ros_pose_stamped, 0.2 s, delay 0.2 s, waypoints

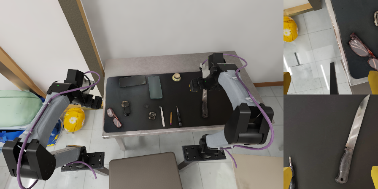R 305 -343 155, 31 -3 -95, -2 -100 2, 92. L 258 261 162, 32 -8 -94, -26 -97 0, 92. Camera -150 9 861, 53 -2 -85, -7 -100 -2
right_pose: {position: {x: 0.3045, y: -0.3427, z: 0.1551}, orientation: {x: 0.987, y: -0.008, z: 0.158, w: 0.014}}
right_gripper: {position: 0.0924}
left_pose: {position: {x: 0.2584, y: 0.2612, z: 0.1625}, orientation: {x: 0.977, y: -0.129, z: 0.169, w: 0.020}}
left_gripper: {position: 0.0919}

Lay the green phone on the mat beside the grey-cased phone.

right_pose: {position: {x: 0.2968, y: -0.3383, z: 0.1574}, orientation: {x: 0.987, y: -0.005, z: 0.159, w: 0.001}}
right_gripper: {position: 0.0927}
left_pose: {position: {x: 0.2586, y: 0.2615, z: 0.1622}, orientation: {x: 0.977, y: -0.131, z: 0.169, w: 0.021}}
left_gripper: {position: 0.0926}
